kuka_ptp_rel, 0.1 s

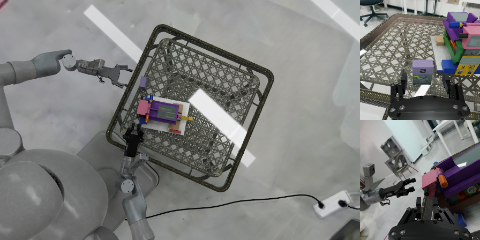R joints 6 39 -71 -109 51 -32 -23, 355 22 138, 83 56 1, 46 -68 -56, 19. L joints -58 62 102 -76 -73 -31 -34, 479 215 97, 54 -81 -24, -83 -56 1, 64. Camera 414 -191 1491, 7 7 -99, 71 -70 0

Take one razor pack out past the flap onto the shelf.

END
